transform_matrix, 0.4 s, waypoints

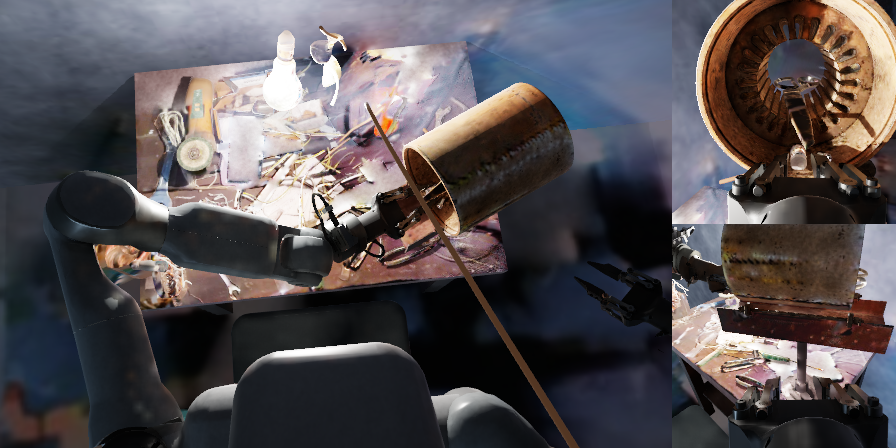R 217 -510 335, 64 56 -53, 66 -75 0, 39. L 400 -255 315, 42 -88 -23, -91 -40 -14, 28. Camera 105 -43 1339, 24 -2 -97, -10 -100 0
right matrix: 0.396 0.658 0.641 0.217 0.348 -0.753 0.558 -0.510 0.850 0.002 -0.527 0.335; gripper: 0.039
left matrix: -0.027 -0.905 0.424 0.400 -0.271 -0.401 -0.875 -0.255 0.962 -0.138 -0.234 0.315; gripper: 0.028

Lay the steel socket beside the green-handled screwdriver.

right gripper: 0.040
left matrix: -0.025 -0.903 0.430 0.401 -0.271 -0.408 -0.872 -0.254 0.962 -0.138 -0.235 0.314; gripper: 0.000
